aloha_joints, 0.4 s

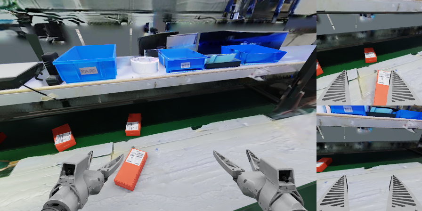R joints -127 3 9 -164 4 -18 7, 348 -263 218, 93 0 -36, 1 -100 3, 119. L joints 120 2 -8 -165 -4 31 -7, 357 232 191, 89 -8 -45, -10 -100 -2, 118. Base. Camera 53 27 657, 81 -1 -58, -1 -100 0
[2.100, 0.027, -0.146, -2.885, -0.068, 0.545, -0.127, 0.99, -2.211, 0.061, 0.163, -2.854, 0.075, -0.313, 0.120, 0.99, 0.000, 0.000, 0.000]

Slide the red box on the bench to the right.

[1.782, 0.169, -0.069, -2.849, -0.054, 1.016, -0.160, 0.99, -2.211, 0.061, 0.163, -2.854, 0.075, -0.313, 0.120, 0.99, 0.000, 0.000, 0.000]
